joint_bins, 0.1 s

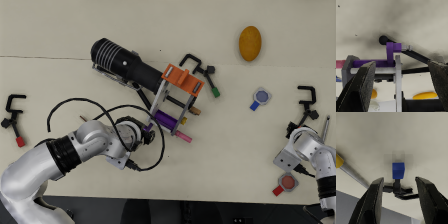R joints -41 -74 40 16 -54 -37 50, 300 -333 43, 34 -26 -90, 55 84 -4, 34. L joints -90 64 -80 -13 51 -47 -41, 292 85 100, 37 -20 -91, 49 87 1, 58. Camera 144 13 840, 25 1 -97, 3 -100 0

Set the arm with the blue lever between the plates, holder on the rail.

128 128 128 127 128 128 128 107 128 128 128 128 128 128 128 184
